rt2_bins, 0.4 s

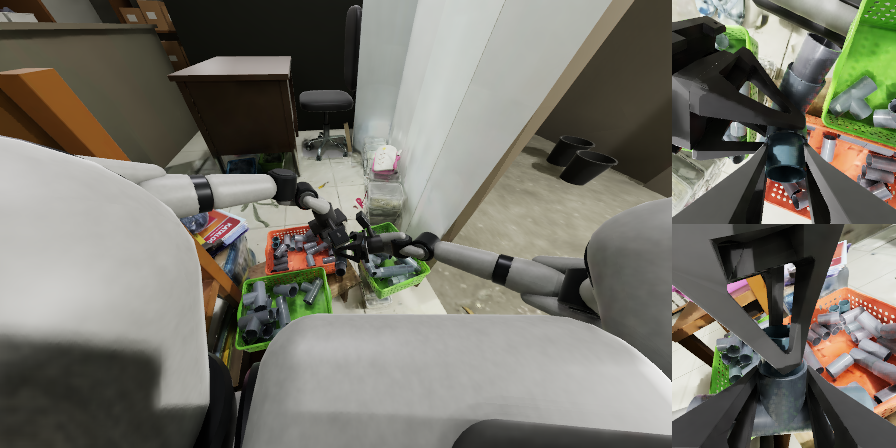R 421 46 212, 3 96 -26, 92 -13 -36, 38. L 428 59 237, -12 -28 -95, -43 88 -20, 29. Base. Camera 64 60 700, 69 -1 -72, 0 -100 1

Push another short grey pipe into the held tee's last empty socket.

0 128 127 127 128 128 128 255 131 130 133 128 128 128 255 128 128 128
